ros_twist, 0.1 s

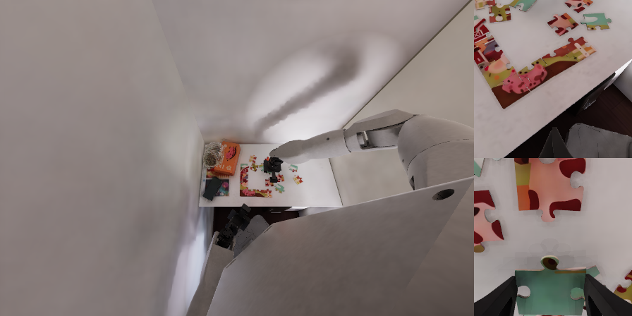R 334 -380 54, -2 -2 -100, 64 77 -3, 50. L 238 -92 136, 20 -75 -63, -97 -25 -1, 0. Base. Head -38 65. Camera 183 7 983, 34 -27 -90, -62 -79 0

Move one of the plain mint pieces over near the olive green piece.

right_twist: {linear: {x: 0.023, y: 0.127, z: 0.002}, angular: {x: -0.02, y: -0.05, z: -0.23}}
right_gripper: {position: 0.045}
left_twist: {linear: {x: 0.000, y: 0.000, z: 0.000}, angular: {x: 0.00, y: 0.00, z: 0.00}}
left_gripper: {position: 0.000}
cmd_vel: {linear: {x: 0.000, y: 0.000}, angular: {z: 0.00}}
head: {pan: 0.00, tilt: 0.00}
